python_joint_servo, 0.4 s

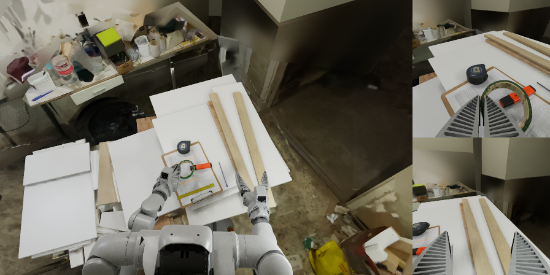R joints -144 4 9 -167 6 -24 8, 357 -250 199, 94 3 -34, 2 -100 -2, 119. L joints 106 9 15 -154 1 59 2, 434 95 83, 81 -21 -55, -26 -97 0, 6. Camera -87 -45 1257, 51 0 -86, 2 -100 1
right.servo_j([-2.510, 0.066, 0.156, -2.916, 0.100, -0.411, 0.135])
right.gripper.move(0.119)
left.servo_j([1.857, 0.157, 0.254, -2.681, 0.013, 1.037, 0.036])
left.gripper.move(0.006)

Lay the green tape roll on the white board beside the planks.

left.servo_j([1.660, 0.102, 0.283, -2.516, 0.011, 1.010, 0.038])
left.gripper.move(0.000)
